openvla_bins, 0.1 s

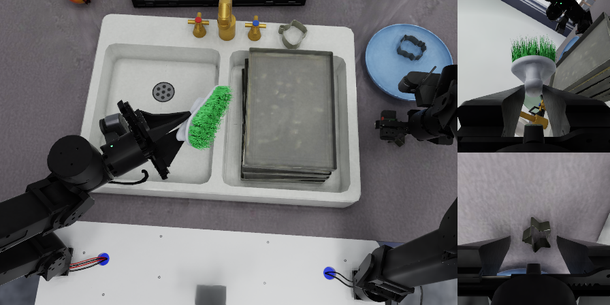R 379 -43 846, 1 9 100, -100 -8 2, 69. L -69 -51 650, 87 -48 13, 24 64 73, 23. Camera 816, 1 -31 -95

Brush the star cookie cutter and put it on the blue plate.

128 128 130 128 128 128 199 128 128 128 128 128 128 0
